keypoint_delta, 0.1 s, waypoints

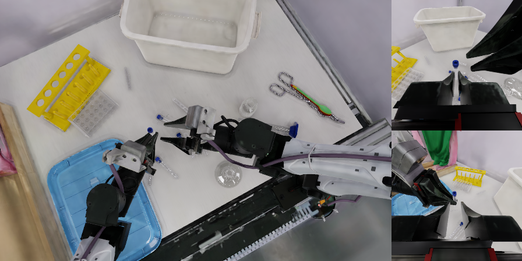R -71 566 120, -98 2 20, 20 0 98, 30. L -114 608 119, 36 9 93, 93 0 -36, 10. Camera 741, -1 98 21, 100 1 0

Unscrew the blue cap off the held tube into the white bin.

R488499501502501504500502495 L501502499488505504507505497
